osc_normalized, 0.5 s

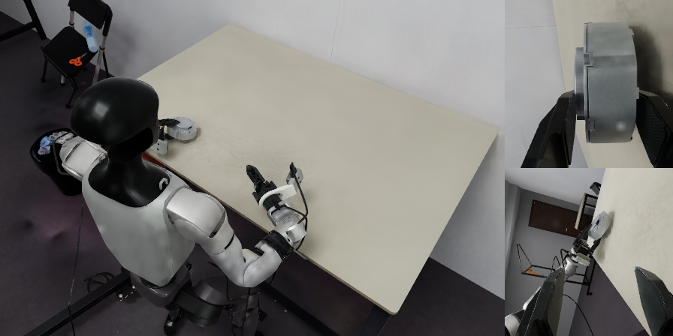R 282 -103 88, 56 83 -4, 23 -20 -95, 62. L 378 231 36, 85 -40 -33, -30 14 -94, 41. Camera -327 -442 877, 59 33 -74, 48 -88 -1

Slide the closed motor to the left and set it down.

[0.000, 0.000, 0.000, 0.000, 0.000, 0.000, -0.51, 0.001, 0.007, -0.045, 0.000, 0.000, 0.000, 0.44]
